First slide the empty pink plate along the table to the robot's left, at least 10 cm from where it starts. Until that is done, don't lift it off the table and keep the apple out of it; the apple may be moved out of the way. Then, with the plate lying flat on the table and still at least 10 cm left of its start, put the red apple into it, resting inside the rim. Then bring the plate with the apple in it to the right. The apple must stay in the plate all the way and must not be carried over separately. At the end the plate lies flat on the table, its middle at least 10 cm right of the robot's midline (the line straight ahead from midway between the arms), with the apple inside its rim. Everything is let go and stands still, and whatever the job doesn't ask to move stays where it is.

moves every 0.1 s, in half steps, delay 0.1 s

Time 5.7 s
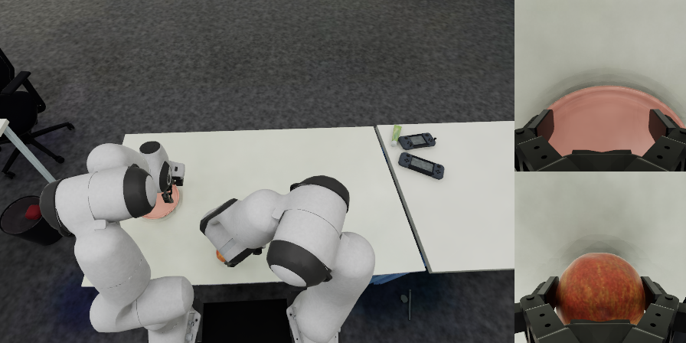C556 R468775341461592497506499400071e529625303 L398772402498600502506502400085e418631321

R437404542 L325492468495500495500
R414420561 L331492477495502493500
R393456579 L341496487495502493500
R376486596 L346500492497504493500
R363510607494502499490 L373516497497504493500
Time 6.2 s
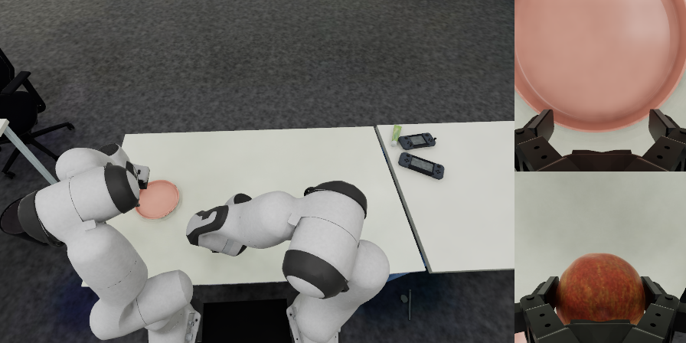C556 R450761353459591501506504400071e529625303 L365770398497600501507502400085e409633321

R357528614491502498490 L396532499497504493500
R353536617491502498490 L433552500497502493500
R351536619491502498490 L458566502497502493500
R347534618491502498490 L476568504499502492500
R345530616493500497490 L485566507501504494500
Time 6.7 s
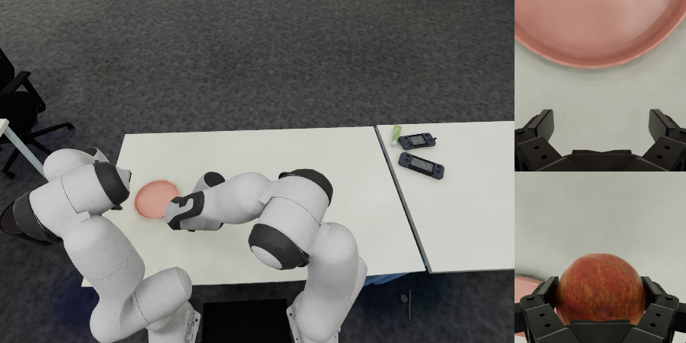C556 R428763372458591500505502400071e516634314 L353777396498600499507499400085e402637325

R343528617493500497490 L489546508501502494500
R343526617495500497490 L491526508
R352526611495502497490 L493508507
R363524607495502495490 L493500507
R390522588497502494490 L495496505
